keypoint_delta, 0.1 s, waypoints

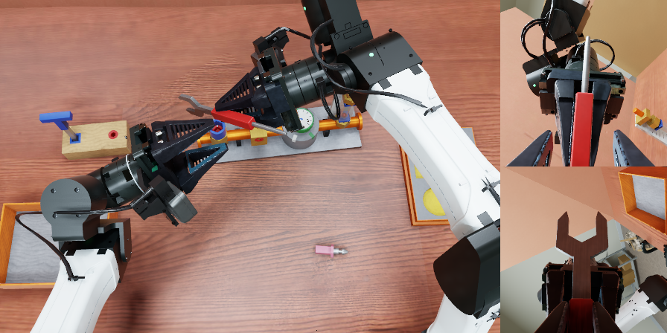R -42 570 291, -93 25 -26, 33 89 -32, 15. L -63 561 247, 91 -16 39, 32 86 -39, 38. Camera 896, -2 94 35, 100 2 0

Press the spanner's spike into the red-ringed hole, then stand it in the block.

R493506506506509486496482493 L499499500502504497499497501
